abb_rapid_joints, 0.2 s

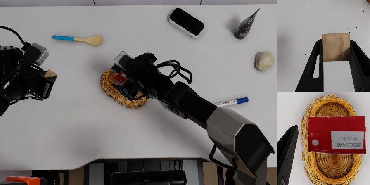R joints 48 117 -89 17 4 0, 325 57 125, 46 56 -69, 77 -63 0, 73. L joints -5 91 -78 45 -14 21, 311 262 171, 50 -29 -82, -50 -86 0, 24. Camera 31 13 909, 30 0 -96, -1 -100 0
T_ROB_R: MoveAbsJ [48.4,117.3,-89.4,16.5,3.7,-0.4], vmax, fine, tool0;
T_ROB_R: g_MoveTo 73.2;
T_ROB_L: MoveAbsJ [-4.6,91.2,-77.8,44.9,-14.5,21.3], vmax, fine, tool0;
T_ROB_L: g_MoveTo 24.3;

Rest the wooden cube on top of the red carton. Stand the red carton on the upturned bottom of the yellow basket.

T_ROB_R: g_MoveTo 74.0;
T_ROB_L: g_MoveTo 0.0;
